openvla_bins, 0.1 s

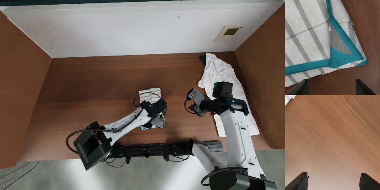R 287 58 647, -22 6 97, 69 -70 20, 49. L 30 160 707, 1 38 93, -27 89 -36, 46. Camera 804, -1 -37 -93

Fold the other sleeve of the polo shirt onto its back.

128 128 128 128 128 128 134 128 128 128 128 128 128 121
